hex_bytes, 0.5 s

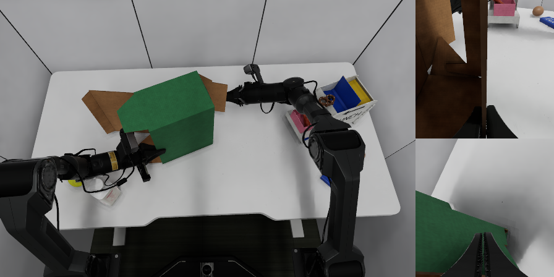R 56 761 505, -89 42 18, 46 75 49, 0. L -137 770 321, 86 34 38, 40 0 -91, 2. Camera 880, 0 91 42, 100 0 0

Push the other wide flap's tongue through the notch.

6536F884384C7636B4FFF83681E80E7F2837801FFF
